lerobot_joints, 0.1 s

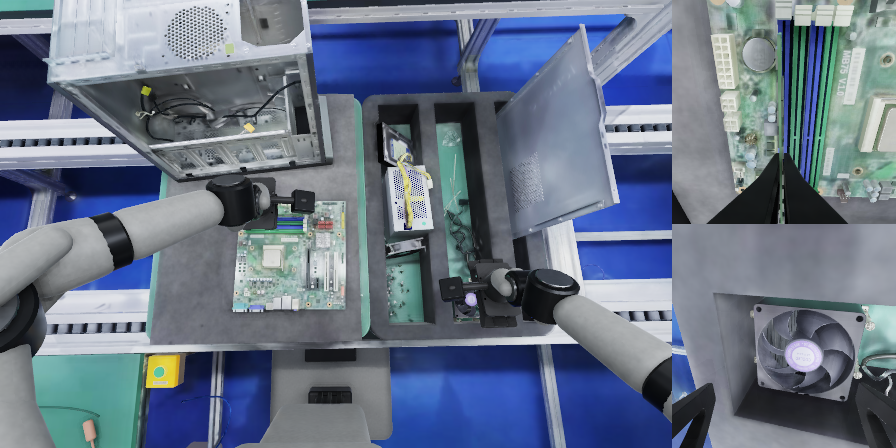R joints -80 74 -112 -105 7 16 -51, 270 -341 11, -24 0 -97, 97 2 -24, 88. L joints -86 30 -101 -91 36 39 -38, 455 116 49, 1 0 -100, -100 0 -1, 2. Torso joints 671. Base. Camera 260 -40 770, 23 1 -97, -1 -100 -1
{"right_j1.pos": -80.4, "right_j2.pos": 74.3, "right_j3.pos": -111.7, "right_j4.pos": -105.1, "right_j5.pos": 6.7, "right_j6.pos": 15.7, "right_j7.pos": -51.4, "right_grip.pos": 98, "left_j1.pos": -85.8, "left_j2.pos": 29.8, "left_j3.pos": -101.4, "left_j4.pos": -91.0, "left_j5.pos": 36.5, "left_j6.pos": 39.5, "left_j7.pos": -38.3, "left_grip.pos": 2, "t1.pos": 671.1, "forward.pos": 0.0, "left.pos": 0.0, "turn_left.pos": 0.0}

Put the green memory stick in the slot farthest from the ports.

{"right_j1.pos": -80.4, "right_j2.pos": 74.3, "right_j3.pos": -111.7, "right_j4.pos": -105.1, "right_j5.pos": 6.7, "right_j6.pos": 15.7, "right_j7.pos": -51.4, "right_grip.pos": 99, "left_j1.pos": -85.3, "left_j2.pos": 29.5, "left_j3.pos": -101.4, "left_j4.pos": -90.6, "left_j5.pos": 36.3, "left_j6.pos": 39.3, "left_j7.pos": -37.9, "left_grip.pos": 0, "t1.pos": 671.1, "forward.pos": 0.0, "left.pos": 0.0, "turn_left.pos": 0.0}
